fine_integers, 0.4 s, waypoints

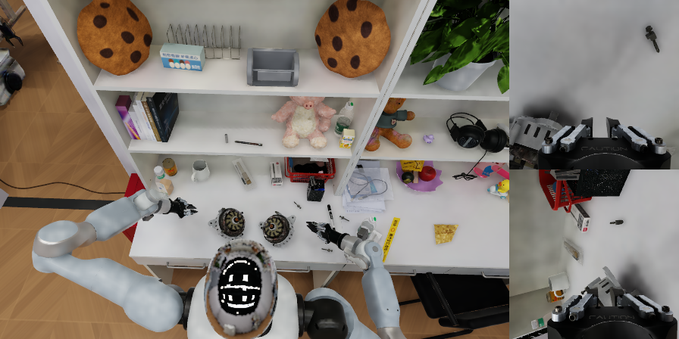R 426 -244 136, 58 67 -48, -42 -26 -87, 18. L 482 269 107, 34 -49 -80, 87 49 7, 19. Camera -143 -26 1368, 57 2 -82, 5 -100 1
42625,-24360,13592,-18950,8707,-3460,1848,48230,26876,10672,13072,21790,-3479,1932

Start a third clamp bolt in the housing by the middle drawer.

41976,-27175,11257,-19971,5179,-4670,1862,48225,26908,10667,3326,26234,-6442,1929
